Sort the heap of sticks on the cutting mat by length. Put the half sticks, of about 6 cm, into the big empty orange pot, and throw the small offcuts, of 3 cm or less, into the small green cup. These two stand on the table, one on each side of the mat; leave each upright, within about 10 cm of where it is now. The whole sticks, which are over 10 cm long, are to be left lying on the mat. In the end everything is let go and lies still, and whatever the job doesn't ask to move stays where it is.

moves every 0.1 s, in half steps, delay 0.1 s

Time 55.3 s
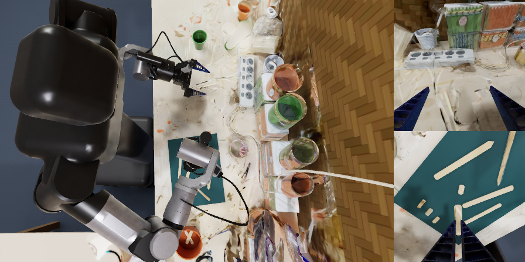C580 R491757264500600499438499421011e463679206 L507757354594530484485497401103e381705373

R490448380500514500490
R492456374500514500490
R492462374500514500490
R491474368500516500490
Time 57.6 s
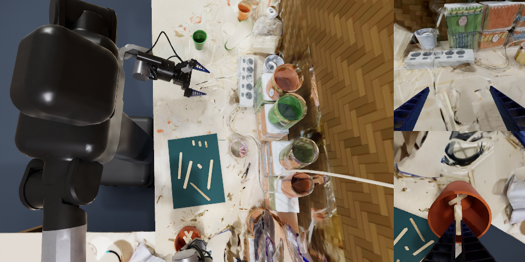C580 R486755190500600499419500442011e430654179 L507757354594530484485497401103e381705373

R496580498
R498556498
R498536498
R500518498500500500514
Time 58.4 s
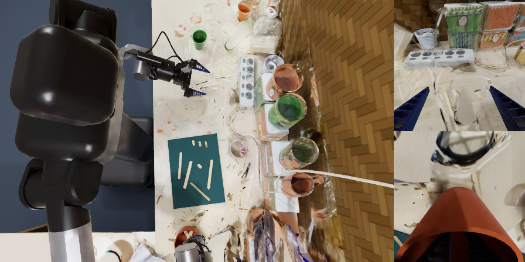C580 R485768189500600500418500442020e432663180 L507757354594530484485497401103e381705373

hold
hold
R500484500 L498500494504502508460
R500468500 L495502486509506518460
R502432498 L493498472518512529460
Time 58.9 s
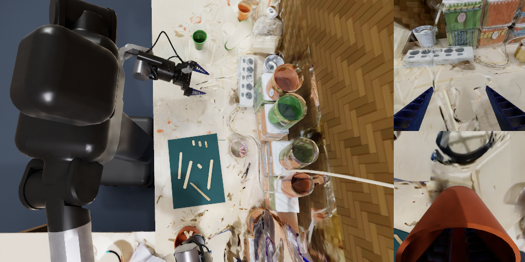C580 R485765189500600500418500442020e431660179 L506758352591537484483499402071e382706372

R500404500 L488496463526518539460
R504392498 L491490450526522541460
R504394502 L491490442526526541476
R504420502 L492492430526534541492e621542546
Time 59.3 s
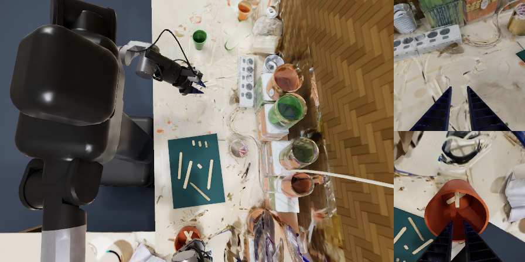C580 R484745189499600500418500443020e429649178 L502760344571568481466510406020e392710373

R504446500 L494494424526538539500e653540546
R502476500 L494498414528548537500
R504490500 L491504400524554539500
L492508384524562535500
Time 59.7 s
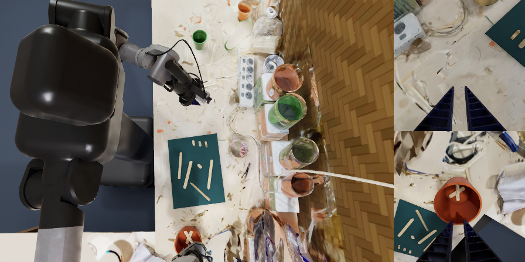C580 R485738189500600500418500442020e428643178 L498761327540589478434511425020e421716374

L493510370520568531500e674482451
L491516364515568525500e654466448
L498518376515566517500
L495516400509550512500
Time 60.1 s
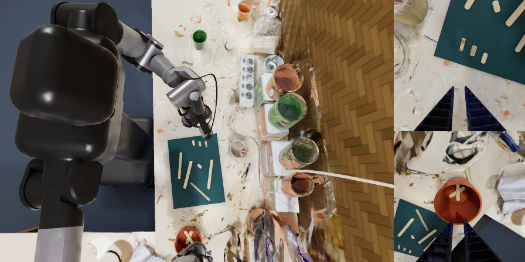C580 R485738189500600500418500442020e428643178 L496764299511596476406502467020e449713365

L499510432504534506500e562466463
L498508470502516504500e540476492
L506502496
L502502504
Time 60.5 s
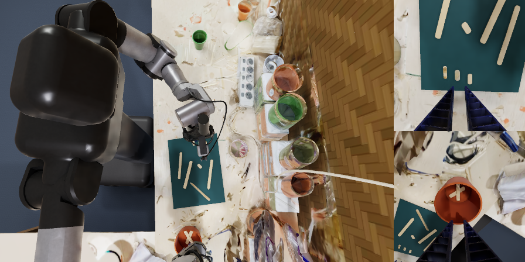C580 R485738190500600500418500442020e428643178 L496765291504597476402500481020e459709357

hold
hold
L504518496
L506534492
L504548492e512492505
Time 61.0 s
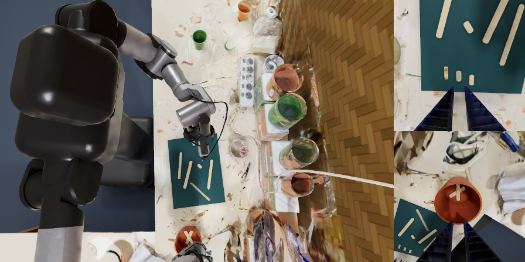C580 R485738190500600500418500442020e428643178 L497768290505597476402500481020e460708358

L504554492e516488507
L506538502
L500518502
L500508500
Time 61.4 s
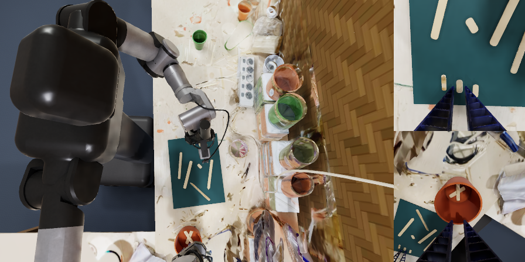C580 R485738190500600500418500442020e428643178 L497775289504597476402500481020e461707358

L500508500e512490507
L500506500e512490509
L504502504
L500502504
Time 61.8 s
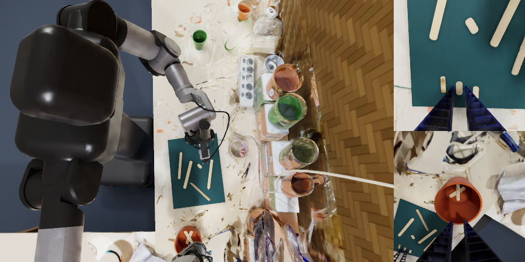C580 R485738190500600500418500442020e428643178 L497776289504597476402500481020e463706359

L500502502
L500502502
L500502502
L500502502
L500502502
L500502502
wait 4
L500502502500500500480
L500502502500500500480
L500502502500500500491
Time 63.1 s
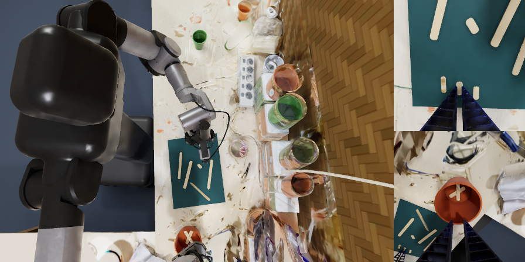C580 R485738190500600500418500442020e428643178 L497776289504597476402500481010e463706359

L500502502500500500491
L500496502500500500491e514488509
L500490502e519484511
L500470502
L500452496
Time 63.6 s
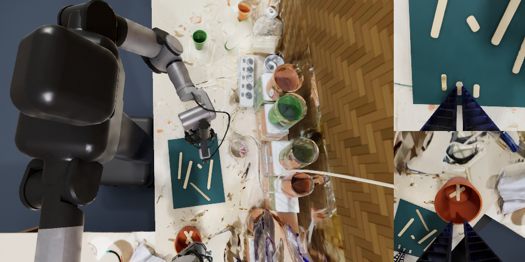C580 R485738190500600500418500442020e428643178 L497774290504597477402500481010e465704360

L502448496
L502454496
L502472498e516484505
L502488498e512488505
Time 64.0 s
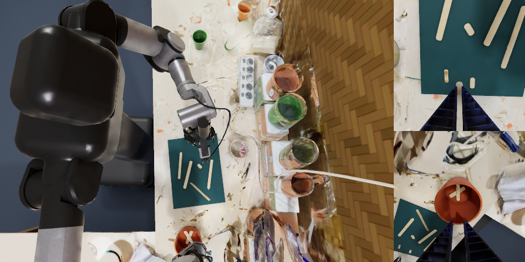C580 R485738190500600500418500442020e428643178 L497766289504597476402500481010e467702361

hold
L500496496
L500496496
hold
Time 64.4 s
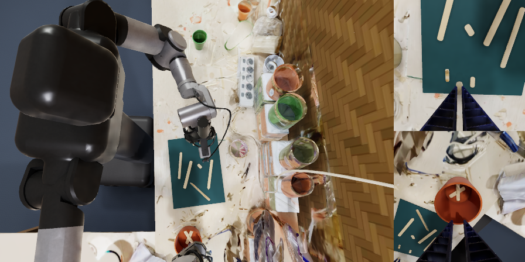C580 R485738190500600500418500442020e428643178 L497766289504597477402500481010e468701363

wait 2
L501492520502498500491
L502484540
L502472582504494502491
L500464610506492504491
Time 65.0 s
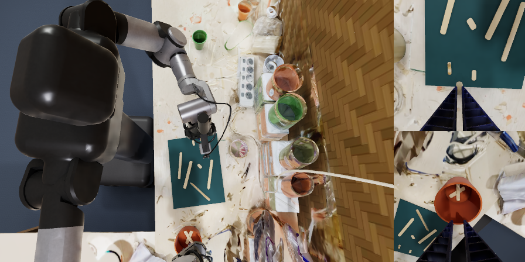C580 R485738190500600500418500442020e428643178 L497762298504597478402499479010e468699370

L502462626508490504491e497462600
L501464628506492504491e493452604
L507468632508492502491
L503474630508490502491
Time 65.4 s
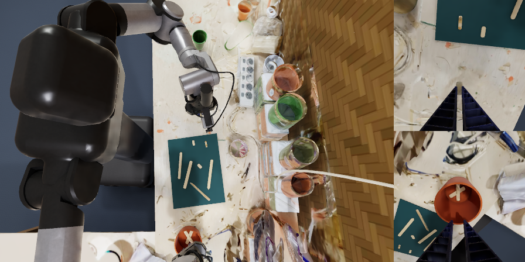C580 R485738190500600500418500442020e428643178 L498755324503599483404498472010e466691389

L501480632508490502491
L501484634508490504491e460438588
L501488632508490504491e458432580
L503492636508490502491
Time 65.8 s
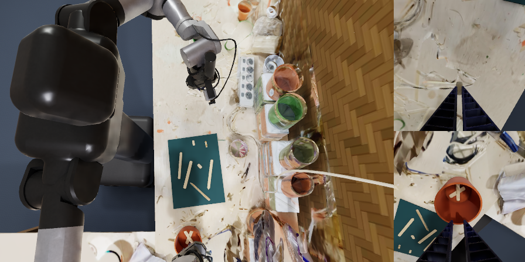C580 R485738190500600500418500442020e428643178 L498751351502599489406498466010e458681406

L501496636508490502491
L501498640508488504491
L501498638508488504491
L501498640508488502491
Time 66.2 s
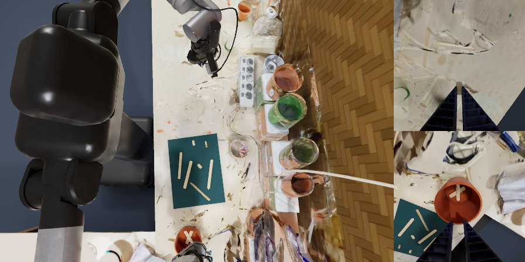C580 R485738190500600500418500442020e428643178 L499750379501600494409499460010e448669417

L501498636508488502491
L501498636510488503491
L499498602508490502491
L500498572504492502491
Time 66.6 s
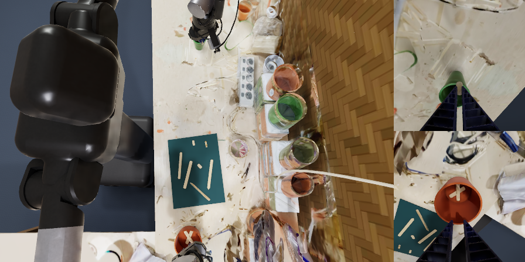C580 R485738190500600500418500442020e428643178 L499749404501600500412500453010e442662421

L498500534
L499500514
hold
hold
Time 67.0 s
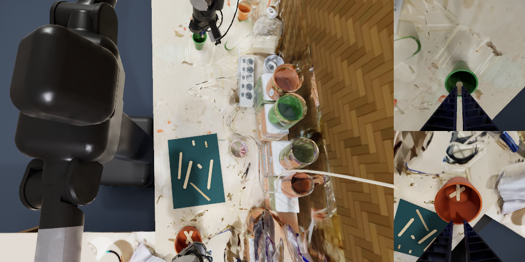C580 R485738190500600500418500442020e428643178 L499749408500600500412500452010e441660422

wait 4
L491508512
L481514521
L483538517
L490560509
L492554500
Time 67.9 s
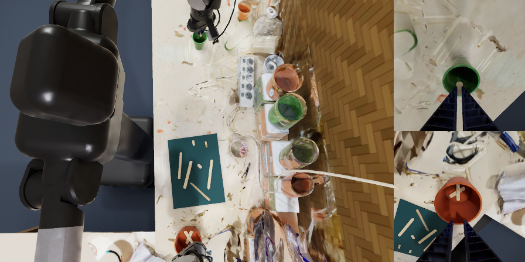C580 R485738190500600500418500442020e428643178 L497756411500600500412500452010e439661422

L494536500
L500516500500500500514
L500506498500500500511
L502502498500500500507
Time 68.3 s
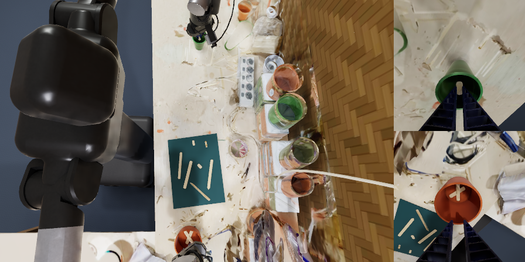C580 R485738190500600500418500442020e428643178 L496760411500600500412500452019e439665421

hold
hold
hold
hold
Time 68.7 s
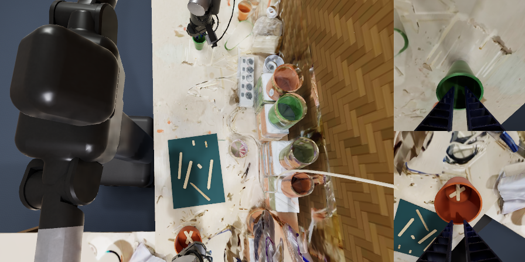C580 R485738190500600500418500442020e428643178 L496760411500600500412500452019e439664422

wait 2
L500478500
L500456500
L500438468500504498500
L497434434500506498500
L495458394498510498500
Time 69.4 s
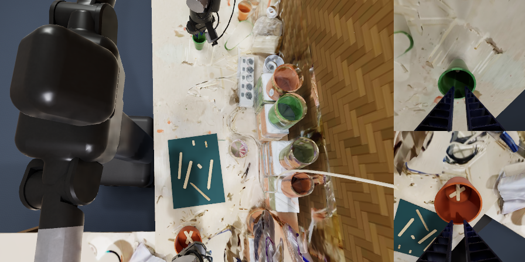C580 R485738190500600500418500442020e428643178 L495750405499600500412500452019e440662422

L496484374496514498500
L491500360494516500500
L493500364496514498500
L493502364496514498500
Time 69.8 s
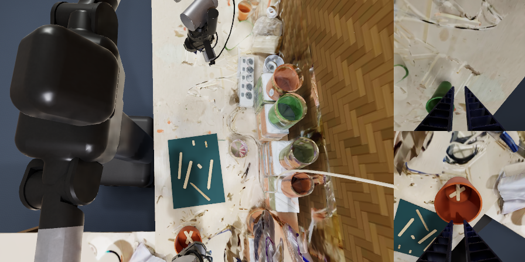C580 R485738190500600500418500442020e428643178 L494748379500600498409500459019e447668417

L493506364496514498500
L493512364496514498500
L491516366496514498500
L491518368496512500500
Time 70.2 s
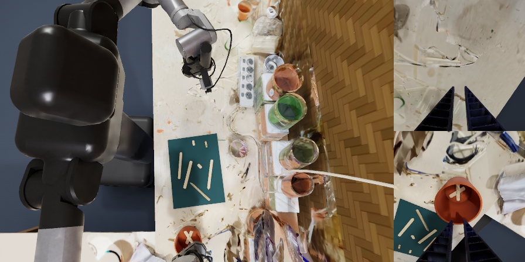C580 R485738190500600500418500442020e428643178 L493751352501600496406500467019e459680405

L491522368496512500500e564530419
L493526370496512498500e562520415
L494528374498512498500
L491530372498512500500
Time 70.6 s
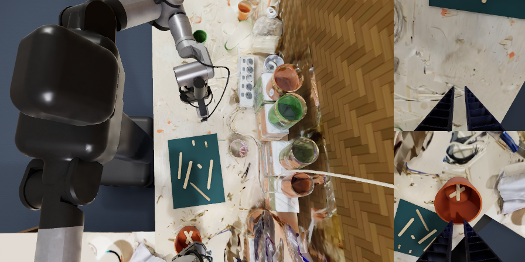C580 R485738190500600500418500442020e428643178 L491756324501600493403499474019e470687387

L492532374498510498500
L494534380498510498500e529510398
L492536382496510500500e523504399
L498526414498506498500
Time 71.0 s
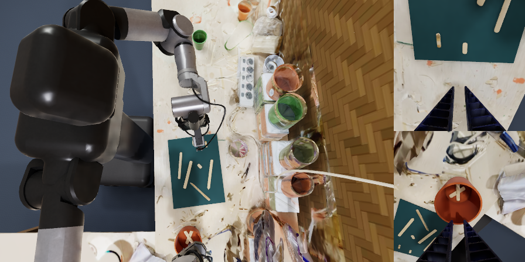C580 R485738190500600500418500442020e428643178 L490763299501600490402500482019e475692368

L497518440500504500500
L501510472
L501504490
hold
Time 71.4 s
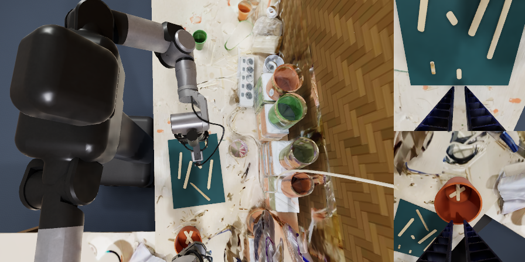C580 R485738190500600500418500442020e428643178 L489765291501600490401500483019e476692358

hold
hold
L500516496
L500532494
L498548494
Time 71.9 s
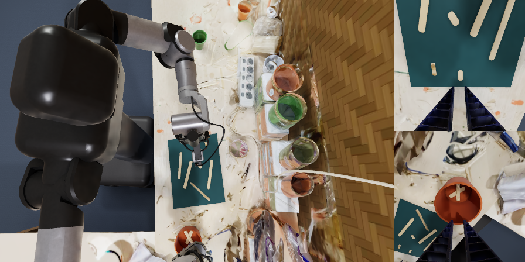C580 R485738190500600500418500442020e428643178 L490768291502599490401500484019e476693357

L498554494
L498538498
L496518500
L500508500
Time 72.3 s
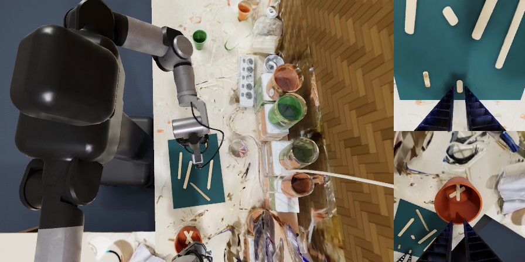C580 R485738190500600500418500442020e428643178 L490775290502600490401500483019e474695356

L498508500
L498506500500500500480
L496504500500500500480e506492502
L498504500500500500492e508490504
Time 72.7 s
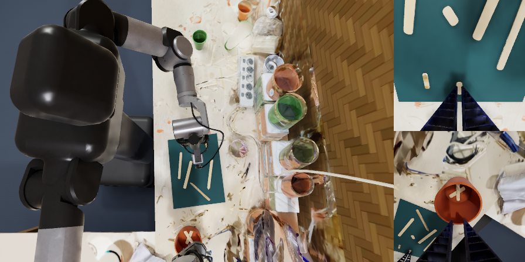C580 R485738190500600500418500442020e428643178 L490776290502600490401500483008e474695356

L498502502500500500492
L498496502500500500492
L498490502
L498470500
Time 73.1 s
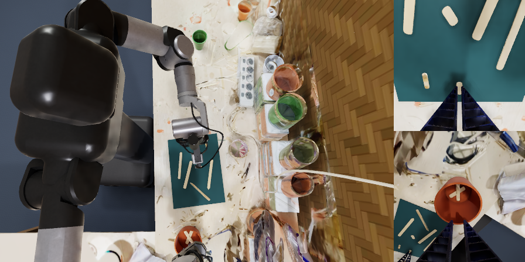C580 R485738190500600500418500442020e428643178 L490775290502600490401500484008e475694356

L500454500
L502452498
L502456500
L502474500
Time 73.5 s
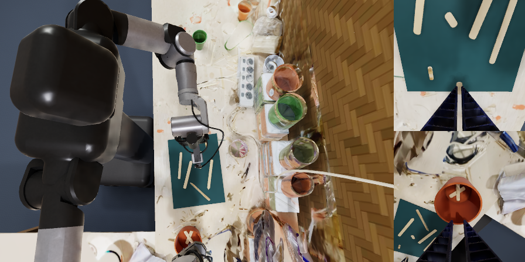C580 R485738190500600500418500442020e428643178 L489767290501600491401500484008e477691357

L502490500
hold
hold
L501492524
L502484546500496500492
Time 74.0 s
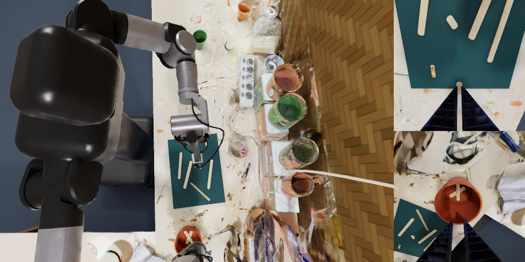C580 R485738190500600500418500442020e428643178 L490765291502600490401500484008e478690360

L504472584502492502492
L504462610502490502492
L508462626502490500492
L502464626502490502492
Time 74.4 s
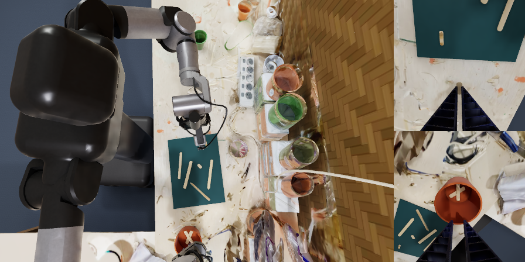C580 R485738190500600500418500442020e428643178 L491759312502600492403500477008e476686377

L503470630502490502492
L505472632502490502492e460444610
L505478632502490502492e451440603
L509482634504490500492
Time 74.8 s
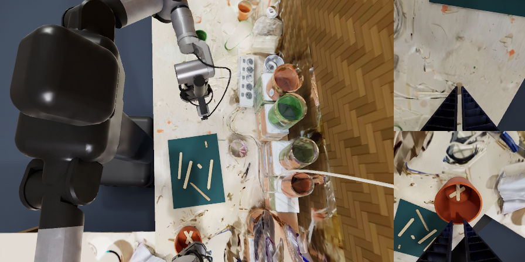C580 R485738190500600500418500442020e428643178 L493753340501600494405499470008e468676399

L505490634504490500492
L505492634502488500492
L505494636502488502492
L507496640504488502492
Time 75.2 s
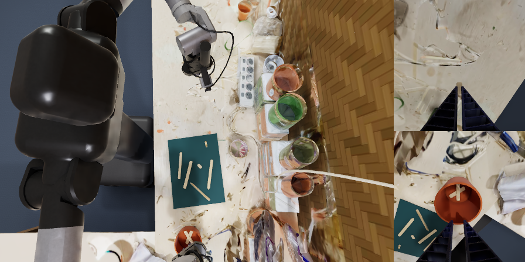C580 R485738190500600500418500442020e428643178 L494751367500600496407499464008e455663414

L509496640504486500492
L507496640504486500492
L507496638506488502492e457462518
L507496636506488502492e467474512
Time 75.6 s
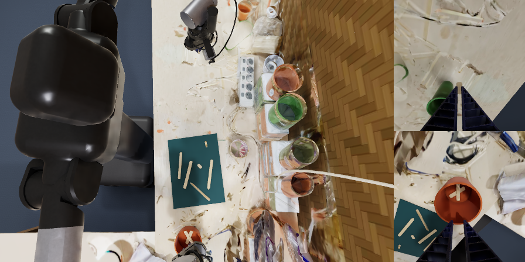C580 R485738190500600500418500442020e428643178 L495750395500600499410499457008e445653421

L507498602502488500492
L504498576502490500492
L502500536
L501498514
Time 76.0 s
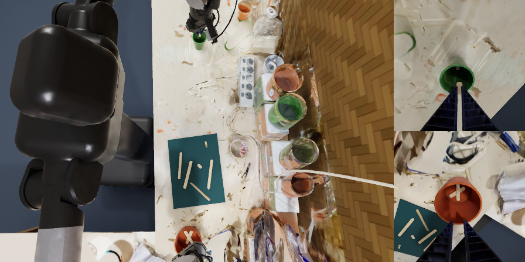C580 R485738190500600500418500442020e428643178 L496749411500600500412500452008e442650422

hold
hold
L502526498
L502550498
L496558496
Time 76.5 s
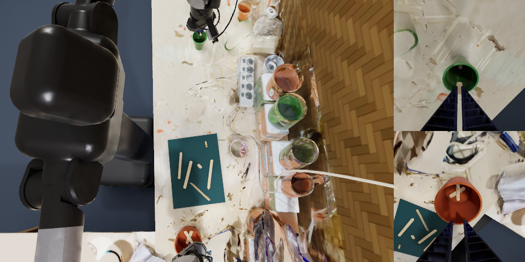C580 R485738190500600500418500442020e428643178 L497754410500600500412500452008e442652422

L498548500
L498528500500500500514
L498510502500500500512
L500502502500500500509
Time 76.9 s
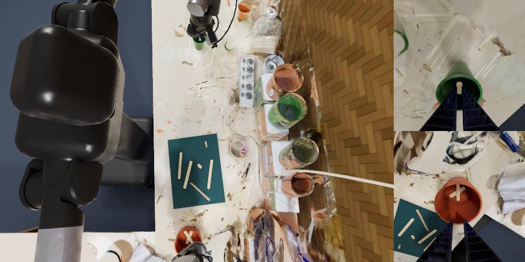C580 R485738190500600500418500442020e428643178 L497760410500600500412500452019e443657421

hold
hold
hold
hold
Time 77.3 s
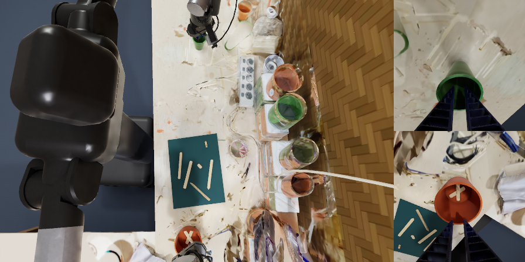C580 R485738190500600500418500442020e428643178 L497760411500600500412500452019e443656421

L498480498
L498458500
L504438468500502498500
L507432432498506498500
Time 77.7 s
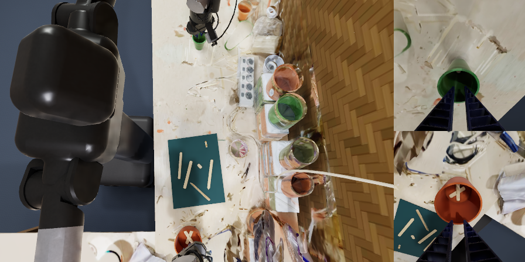C580 R485738190500600500418500442020e428643178 L496753409500600500413500451019e443654421

L510456391496512498500
L510484375496512498500
L507500359492512498500
L507500365494512498500
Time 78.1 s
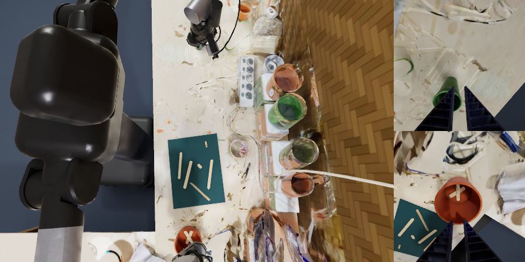C580 R485738190500600500418500442020e428643178 L498748385501600497410499457019e449657419

L509502365494512498500
L509506363494512498500
L507512365494512498500e557574441
L507514367494512498500e557572431
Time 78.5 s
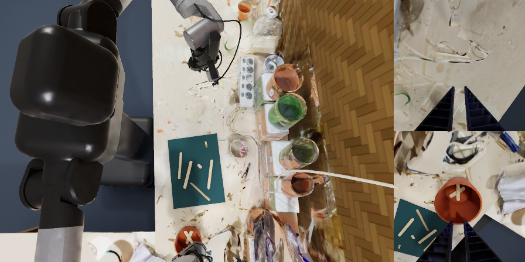C580 R485738190500600500418500442020e428643178 L500750357501600493407498464019e460669409

L507518369494510498500
L509522371496510496500
L507526371496510498500
L508528373496510498500
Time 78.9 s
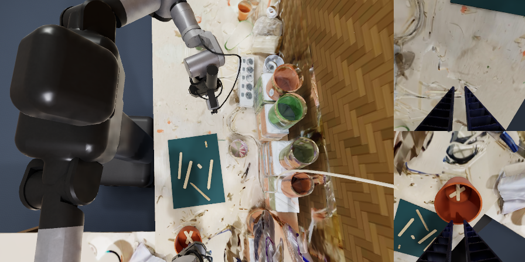C580 R485738190500600500418500442020e428643178 L501754330502599488404499472019e470681392

L508530375496510498500
L508532373496510498500
L510534377496508496500
L508534381496508496500
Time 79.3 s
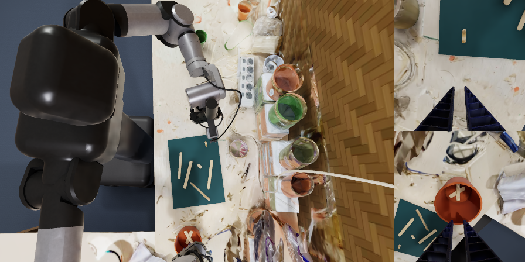C580 R485738190500600500418500442020e428643178 L502761304503599485402499479019e477688372

L508526413498506498500
L507518440
L507510476
L502502492
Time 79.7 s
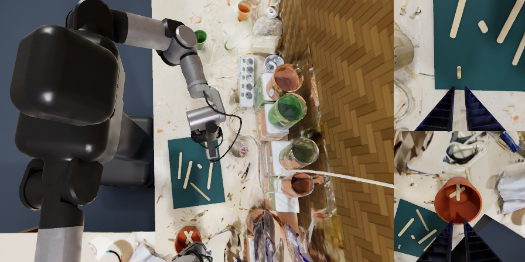C580 R485738190500600500418500442020e428643178 L503765290503599483402500481019e478690359

L502500502
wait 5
L504516498
L504534494
L500548492
